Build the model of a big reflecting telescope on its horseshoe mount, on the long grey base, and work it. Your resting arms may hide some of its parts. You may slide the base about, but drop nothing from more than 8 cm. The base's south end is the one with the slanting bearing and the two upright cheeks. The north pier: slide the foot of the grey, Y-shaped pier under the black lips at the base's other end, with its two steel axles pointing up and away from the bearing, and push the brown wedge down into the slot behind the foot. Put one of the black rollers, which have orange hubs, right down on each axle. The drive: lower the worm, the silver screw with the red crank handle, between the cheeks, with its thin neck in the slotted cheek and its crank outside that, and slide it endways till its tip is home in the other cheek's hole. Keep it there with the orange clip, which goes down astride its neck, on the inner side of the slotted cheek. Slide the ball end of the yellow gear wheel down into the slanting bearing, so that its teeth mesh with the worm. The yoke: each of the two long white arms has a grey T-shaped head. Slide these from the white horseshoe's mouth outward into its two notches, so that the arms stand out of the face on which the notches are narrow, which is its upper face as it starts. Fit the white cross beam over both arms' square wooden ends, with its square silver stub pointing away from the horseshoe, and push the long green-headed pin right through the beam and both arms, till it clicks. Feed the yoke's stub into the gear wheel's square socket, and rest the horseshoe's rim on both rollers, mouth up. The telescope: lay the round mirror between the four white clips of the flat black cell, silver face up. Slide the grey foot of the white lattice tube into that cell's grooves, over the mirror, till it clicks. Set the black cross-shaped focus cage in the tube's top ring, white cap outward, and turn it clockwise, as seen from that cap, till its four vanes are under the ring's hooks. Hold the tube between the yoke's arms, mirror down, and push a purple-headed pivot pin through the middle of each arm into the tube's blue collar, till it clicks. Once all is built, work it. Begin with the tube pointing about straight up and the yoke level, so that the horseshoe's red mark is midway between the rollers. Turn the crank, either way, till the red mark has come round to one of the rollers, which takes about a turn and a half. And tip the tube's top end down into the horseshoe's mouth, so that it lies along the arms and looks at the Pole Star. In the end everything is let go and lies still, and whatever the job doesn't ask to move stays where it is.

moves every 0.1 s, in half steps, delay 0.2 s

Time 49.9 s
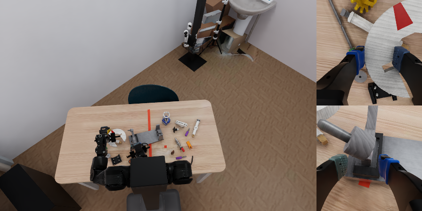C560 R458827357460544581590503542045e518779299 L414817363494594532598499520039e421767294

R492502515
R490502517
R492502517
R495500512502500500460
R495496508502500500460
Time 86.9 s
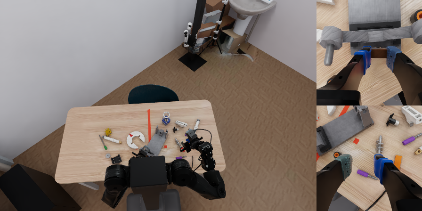C560 R540789347453577544582519554032e568754272 L479820333525587544586501449022e439773266

Re508486499 L498518498500492498490
Re508486499 L498514496
R500502496 L498508496
L498504498
L498504498
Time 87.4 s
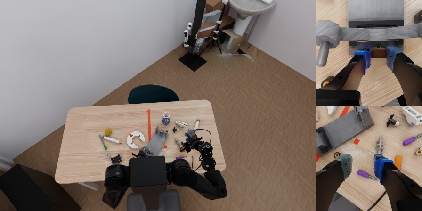C560 R539789347453577544582519554032e569753272 L480823333525586544588499452022e440773266

L496504498
L498504498
L496504498
L498504496
L498502498
L498504496
L498504496
L498504496
L498502498
L498506498
L496508500502498500490
L496508502
L496510502502496500490
L496506500
L496506498
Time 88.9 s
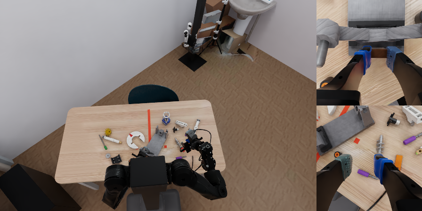C560 R539789347453577544582519554032e569753272 L480823334525585546588499453022e440773265

L496506496
L496504498
L496504496
L496504498
L496504498
L496504498
L496504498
L496504498
L496504496
L496504496
L498504496
L498506498498500504490
L498510498
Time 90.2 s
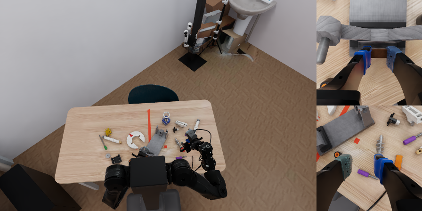C560 R539789347453577544582519554032e569753272 L479824334525585547589500454022e440773265

L498512500497500506490
L498512500
L498516500
L498518498
L498512498
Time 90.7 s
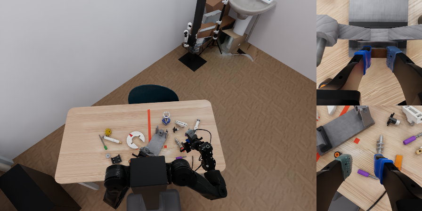C560 R539789347453577544582519554032e569753272 L480826334523585547589501455022e441773266

L496514498
L496518498
L496518496
L495516493
L495516493
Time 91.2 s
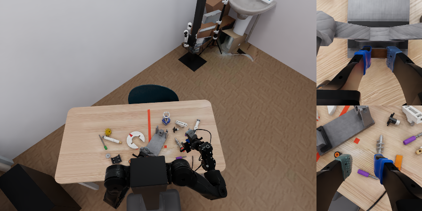C560 R539789347453577544582519554032e569753272 L480827335524585548589501454022e441774266

L495516493
L495516493
L495516493
L495516493
L495516493
L495516493
L495516493
L495516493
L495516493
L495516493
L495516493
L498508498498500502490
L500500502500500500490
L500500500500500500534
L500502500500500500534
L500500500500500500528
L500498502500500500508
hold
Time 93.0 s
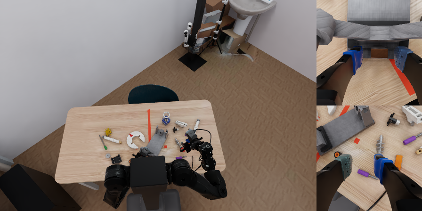C560 R539789347453577544582519554032e569753272 L480827334523585547589501455054e441774266

hold
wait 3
L495482493
L490466483
L466470480505512492500
L438488476505524486500
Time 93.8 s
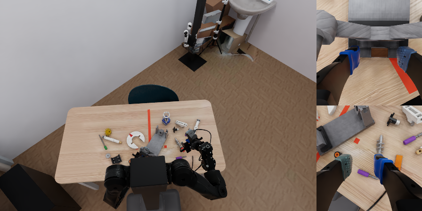C560 R539789347453577544582519554032e569753272 L479824334523584548589501454054e438772265

L414504477509526489500
L412514475511528491500
L438516478506520497500
L436518477508518497500
L438514476515524489500
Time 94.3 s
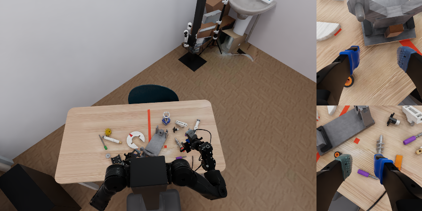C560 R539789347453577544582519554032e569753272 L464823330542577549578497438054e424764262

L442518478508516497500
L450518481506514501500
L459512486509516495500
L451516485506514499500
L461512490506512499500
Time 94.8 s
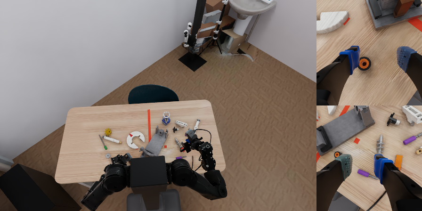C560 R539789347453577544582519554032e569753272 L454825327556567549567498426054e417758263

L478506496504510498500e480488520
L482508496500506500500e482490522
L484508498500506500500
L482510500
L484508498500504498500
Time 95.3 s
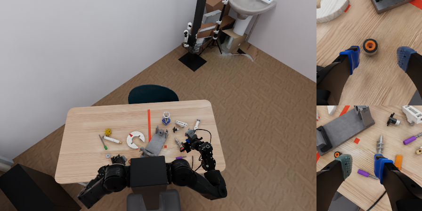C560 R539789347453577544582519554032e569753272 L448827325560565547562499422054e413756267

L486508497
L486510497500504498500
L490508497e488494519
L494504499e488492517
L494498501
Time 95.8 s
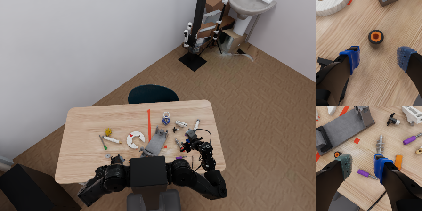C560 R539789347453577544582519554032e569753272 L446830324562564545560498420054e413757269

L495496506
hold
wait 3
L507506511
L516514520
L516512516
